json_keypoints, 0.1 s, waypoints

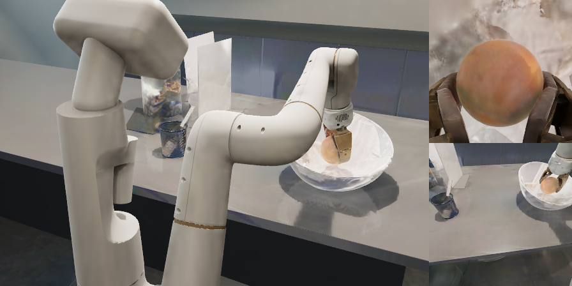R 643 -277 102, 22 -6 -97, 76 64 13, 79. Camera -541 -582 645, 78 47 -40, 52 -86 0
{"arm": {"points": [617.6, -269.7, 219.0, 605.6, -308.3, 95.6, 681.2, -245.1, 108.5]}}

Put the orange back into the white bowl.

{"arm": {"points": [621.1, -269.5, 210.5, 623.7, -295.5, 89.6, 669.5, -257.1, 97.3]}}
